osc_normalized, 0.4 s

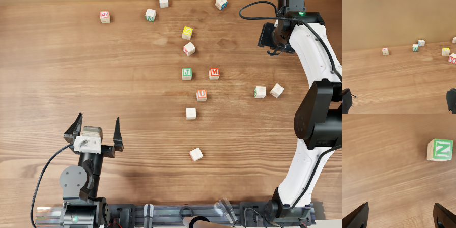R 514 -289 99, 36 -15 -92, -31 -95 3, 61. L 243 232 181, 99 -11 -8, -12 -99 -7, 94. Camera 21 46 902, 31 0 -95, -2 -100 0

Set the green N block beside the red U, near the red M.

[0.067, -0.259, -0.054, 0.020, 0.039, -0.070, -0.32, 0.000, 0.000, 0.000, 0.000, 0.000, 0.000, -1.00]
